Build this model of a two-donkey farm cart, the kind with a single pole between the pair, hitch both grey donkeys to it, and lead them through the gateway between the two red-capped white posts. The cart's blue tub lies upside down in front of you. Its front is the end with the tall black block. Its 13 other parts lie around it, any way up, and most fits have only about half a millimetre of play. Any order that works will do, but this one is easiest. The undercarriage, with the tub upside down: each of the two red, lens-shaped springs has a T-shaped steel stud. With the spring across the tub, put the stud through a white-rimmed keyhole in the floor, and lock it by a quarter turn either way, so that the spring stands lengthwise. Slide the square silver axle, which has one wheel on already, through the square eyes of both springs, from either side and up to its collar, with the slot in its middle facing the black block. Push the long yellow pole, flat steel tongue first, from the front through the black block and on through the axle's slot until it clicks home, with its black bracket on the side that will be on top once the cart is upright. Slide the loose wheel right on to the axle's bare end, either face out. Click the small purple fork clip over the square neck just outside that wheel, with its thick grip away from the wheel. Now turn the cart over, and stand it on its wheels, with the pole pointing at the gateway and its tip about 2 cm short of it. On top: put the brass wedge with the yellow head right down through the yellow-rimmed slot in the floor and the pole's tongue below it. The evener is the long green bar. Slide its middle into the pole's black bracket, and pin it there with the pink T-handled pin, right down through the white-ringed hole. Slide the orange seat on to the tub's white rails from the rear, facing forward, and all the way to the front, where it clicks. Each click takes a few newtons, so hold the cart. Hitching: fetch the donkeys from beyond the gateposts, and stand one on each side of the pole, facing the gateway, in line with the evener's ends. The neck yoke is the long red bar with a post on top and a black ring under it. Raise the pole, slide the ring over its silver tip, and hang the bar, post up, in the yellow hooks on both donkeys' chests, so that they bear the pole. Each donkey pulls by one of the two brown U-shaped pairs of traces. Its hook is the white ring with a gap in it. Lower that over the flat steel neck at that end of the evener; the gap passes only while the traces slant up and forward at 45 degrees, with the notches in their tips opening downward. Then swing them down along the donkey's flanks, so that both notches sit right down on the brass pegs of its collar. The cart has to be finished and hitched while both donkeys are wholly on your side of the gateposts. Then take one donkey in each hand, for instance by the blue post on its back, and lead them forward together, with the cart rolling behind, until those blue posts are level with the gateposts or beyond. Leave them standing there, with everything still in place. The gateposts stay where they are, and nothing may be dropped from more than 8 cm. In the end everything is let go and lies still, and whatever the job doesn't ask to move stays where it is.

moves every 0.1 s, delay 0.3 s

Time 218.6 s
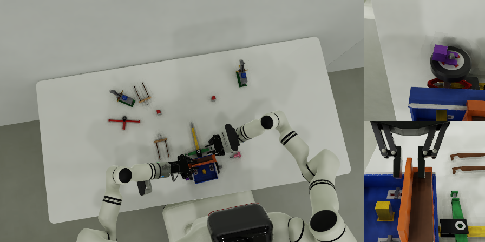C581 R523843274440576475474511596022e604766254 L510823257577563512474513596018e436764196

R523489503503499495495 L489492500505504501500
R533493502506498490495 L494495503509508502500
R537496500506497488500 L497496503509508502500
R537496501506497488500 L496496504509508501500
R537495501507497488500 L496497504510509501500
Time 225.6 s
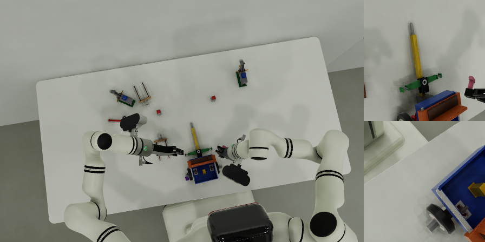C581 R534827267476597497411479541004e606750267 L494799266569572494572432510025e432746219

R488487502505483507496
R488487503506484507496
R489489502506484507496
R489491501506483507496
R490492502507484506496
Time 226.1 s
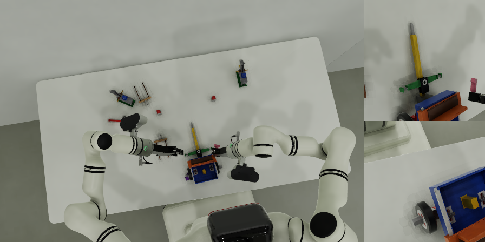C581 R529821267467594495406468511004e609746269 L494799266569572494572432510025e432746219

R489494503507485506496
R489496502507485507496
R490497502507485507496
R491498501507485506496
R490497502508485506496
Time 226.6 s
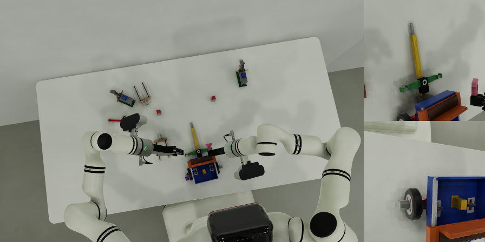C581 R522817268456590494414456475004e611744269 L494799266569572494572432510025e432746219

R490497502508486507496
R490498502508486507496
R490498501509486506496
R489497502510486507496
R489497501510486507496
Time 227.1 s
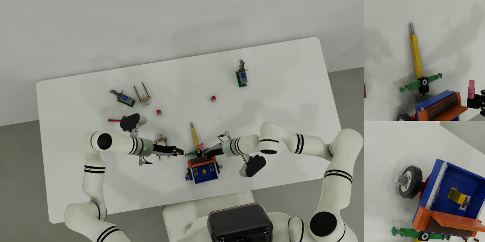C581 R517815268447584493431452445004e613745268 L494799266569572494572432510025e432746219

R490498501509487507496
R489498500509486507496
R489498501510487507496
R489497501510487507496
R493499500506493504496
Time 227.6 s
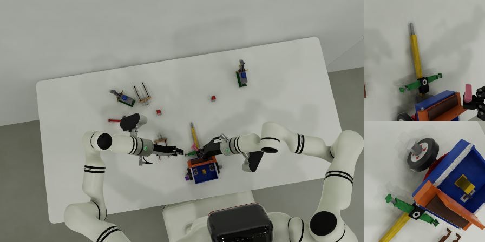C581 R511813269438578492456457421004e615746267 L494799266569572494572432510025e432746219

R494499501505495503496
R493498500507492504496
R493498501507492505496
R494499500507492504496
R493499500507493504496
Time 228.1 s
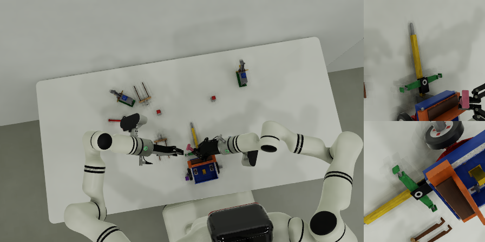C581 R507812269432573492475466409004e615748266 L494799266569572494572432510025e432746219

R492498500507492505496
R495499500504495503496
hold
hold
hold
